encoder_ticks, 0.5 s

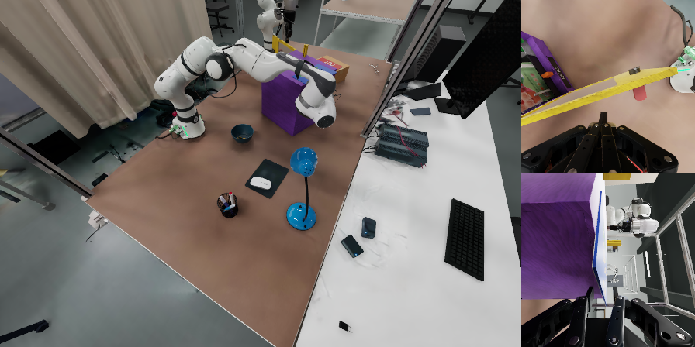R joints 14 54 -11 -62 92 75 154, 652 -136 347, -36 93 -1, 0 1 100, 36. L joints -21 -36 -21 -145 -13 110 109, 264 270 335, 0 -1 -100, -62 78 0, 0. Camera 856 -1144 861, -29 51 -81, 87 49 -1
2210,2658,1925,1337,3093,2906,3796,36,1811,1634,1811,400,1900,3298,3284,0

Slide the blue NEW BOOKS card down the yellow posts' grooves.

2219,2643,1927,1312,3099,2923,3787,33,1811,1634,1811,400,1900,3297,3284,0
